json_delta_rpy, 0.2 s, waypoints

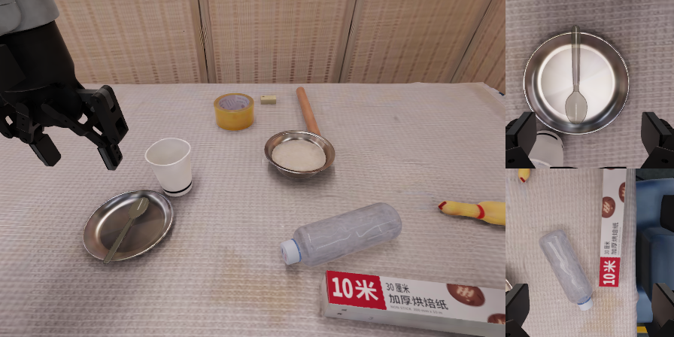R 334 -248 316, 2 2 -100, -100 0 -2, 85. L 383 181 151, 2 2 -100, -1 100 2, 73. Camera 147 -62 366, 74 8 -67, 10 -99 -1

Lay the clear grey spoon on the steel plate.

{"left": {"position": {"x": -12.5, "y": -3.2, "z": 3.9}, "rotation": {"roll": -0.8, "pitch": 0.8, "yaw": 0.5}, "grip": 1.00}}
